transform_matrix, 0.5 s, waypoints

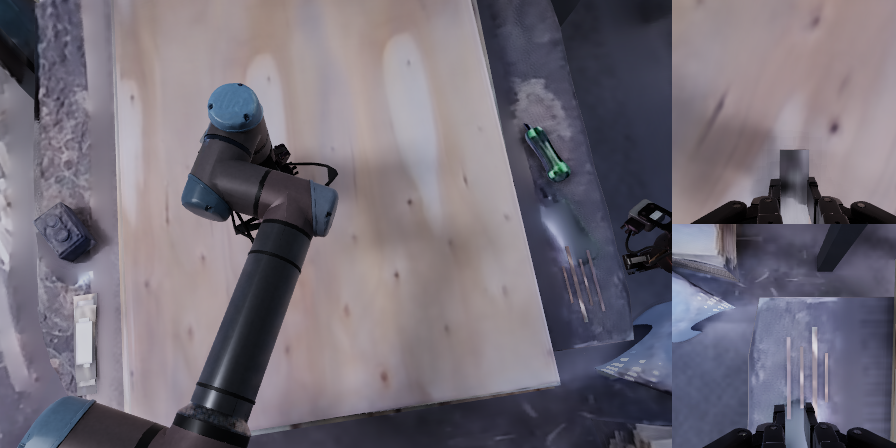R 501 -570 164, 0 0 -100, 0 100 0, 18. L 773 114 144, 0 0 -100, -43 90 0, 24. Camera 392 17 1141, 26 -4 -96, -14 -99 0
right matrix: -1.000 0.002 -0.003 0.501 0.002 1.000 0.003 -0.570 0.003 0.003 -1.000 0.164; gripper: 0.018
left matrix: -0.905 -0.426 -0.002 0.773 -0.426 0.905 0.004 0.114 0.000 0.005 -1.000 0.144; gripper: 0.024

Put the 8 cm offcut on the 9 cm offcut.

right matrix: -1.000 0.000 -0.001 0.501 0.000 1.000 0.001 -0.570 0.001 0.001 -1.000 0.163
left matrix: -0.904 -0.427 0.001 0.765 -0.427 0.904 0.003 0.128 -0.002 0.002 -1.000 0.145; gripper: 0.000
